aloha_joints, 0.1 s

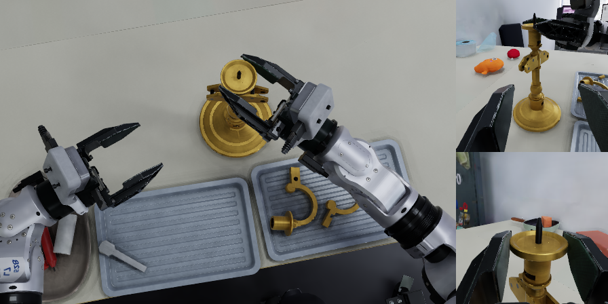R joints -42 -34 31 0 44 -6 6, 376 -7 192, 69 69 23, 71 -71 0, 44. L joints -37 58 -23 18 -62 -10 -62, 319 122 159, 34 -94 0, -94 -34 1, 54. Camera 142 50 822, 22 -4 -97, -19 -98 0
[-0.639, 1.020, -0.409, 0.314, -1.077, -0.167, -1.075, 0.67, -0.728, -0.596, 0.536, -0.006, 0.774, -0.105, 0.101, 0.54]

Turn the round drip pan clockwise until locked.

[-0.639, 1.020, -0.409, 0.314, -1.077, -0.167, -1.075, 0.68, -0.693, -0.551, 0.569, -0.115, 0.669, -0.049, -0.152, 0.37]
